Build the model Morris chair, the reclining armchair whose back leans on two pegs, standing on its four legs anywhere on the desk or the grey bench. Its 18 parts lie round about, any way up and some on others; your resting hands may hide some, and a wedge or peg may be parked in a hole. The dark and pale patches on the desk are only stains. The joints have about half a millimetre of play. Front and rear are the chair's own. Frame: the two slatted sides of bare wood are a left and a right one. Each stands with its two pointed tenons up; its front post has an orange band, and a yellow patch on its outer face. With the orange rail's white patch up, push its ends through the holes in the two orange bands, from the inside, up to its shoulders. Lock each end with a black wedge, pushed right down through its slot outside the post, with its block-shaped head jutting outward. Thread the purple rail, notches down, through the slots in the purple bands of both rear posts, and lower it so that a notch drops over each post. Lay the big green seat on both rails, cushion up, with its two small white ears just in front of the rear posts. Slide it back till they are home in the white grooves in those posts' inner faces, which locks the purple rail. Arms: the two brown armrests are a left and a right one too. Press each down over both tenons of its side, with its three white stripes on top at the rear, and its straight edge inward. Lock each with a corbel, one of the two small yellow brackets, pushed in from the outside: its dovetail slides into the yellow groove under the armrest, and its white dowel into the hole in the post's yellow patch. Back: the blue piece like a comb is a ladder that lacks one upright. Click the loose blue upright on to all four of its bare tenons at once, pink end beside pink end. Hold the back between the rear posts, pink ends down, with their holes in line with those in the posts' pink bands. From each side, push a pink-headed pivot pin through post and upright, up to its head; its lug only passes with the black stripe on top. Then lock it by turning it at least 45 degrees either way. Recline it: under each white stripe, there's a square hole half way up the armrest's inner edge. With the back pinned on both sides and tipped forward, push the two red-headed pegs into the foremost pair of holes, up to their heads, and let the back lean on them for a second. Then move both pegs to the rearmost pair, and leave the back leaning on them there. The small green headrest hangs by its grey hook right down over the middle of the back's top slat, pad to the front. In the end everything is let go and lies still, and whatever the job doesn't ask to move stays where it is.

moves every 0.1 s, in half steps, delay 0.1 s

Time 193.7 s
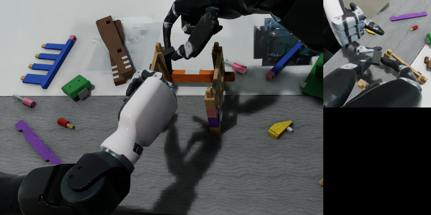C551 R481626378440573466450500587013e554604320 L466639372469534589593489536033e398647327

R553504503500504502491 L434526503469492485500
R572514504498510502491 L432524506471492487500
R580522505498512502491 L434522505473492486500
R567520503498510500491 L448518503480494489500
R564526507498512500491 L450520503480494491500
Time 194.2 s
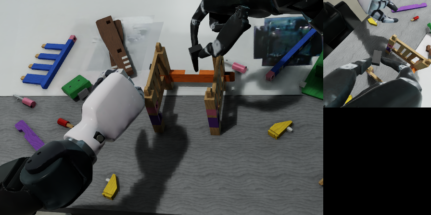C551 R493628379439573469454499589013e560604316 L453644373471557577589487543033e387647325

R564532516498516502491 L450526503478494490500
R562536518498518500491 L448522503480494489500e454500478
R555544525498520500491 L444526504478492490500
R545550535498524502491 L442530504476492488500
R536550532496522503491 L446528505478492490500
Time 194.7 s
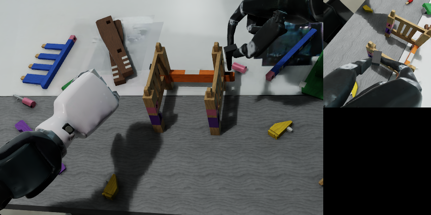C551 R507635384434572478467499594013e564607312 L442649373475573564586487549033e376646321

R530554531496522503491 L444528504478492490500
R527556538498524502491 L444532504476494490500
R524552534496522503491 L444530504478492492500
R494548534496520503491 L438534505476492490500
R464546539498518500491 L434540503471492487500
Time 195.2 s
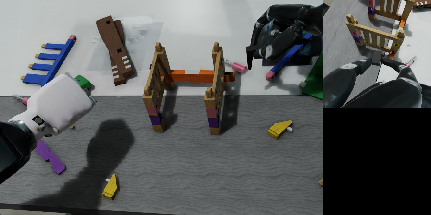C551 R516647393430571491488501599013e561612312 L431655374481586547583489554033e365642316

R457532524498508502491 L442530506481490493500
R456522516498504502491 L442532504481492493500
R459520519500506500491 L443542500473494486500
R470516515 L444534504479492494500
R473522507 L444534504481492493500
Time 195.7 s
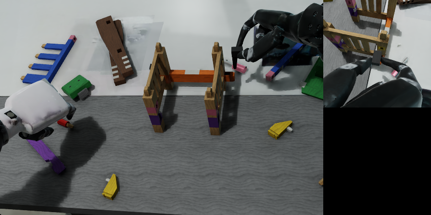C551 R508653399429570497496501600013e555617315 L418663375489595528579491560033e354637311

R483526505500502500491 L451534500478496490500
R485524505 L447536501479494494500
R488516500 L454528502483494495500
R494512499 L464524500487494494500
R498506498 L469522499489496494500
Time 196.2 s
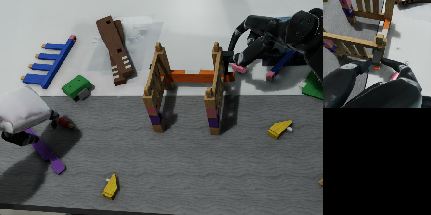C551 R505656401429570497498501600013e551618317 L409670375496599513577495564033e349633307

R498504498e504492501 L477518496489498496500
R498504498e504490501 L483512497492498499500
L487510498493498497500
L487510498493498495500e488482502
L486512498493498497500e486478502
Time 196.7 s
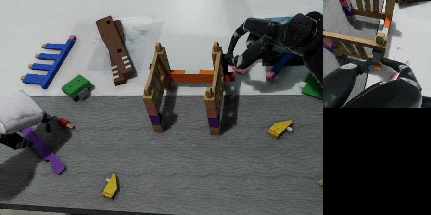C551 R505657401429571497497501600013e552618317 L405673375500600506576496565033e347632306

L481514497492498499500
L486506502493498497500
L492504501
hold
hold
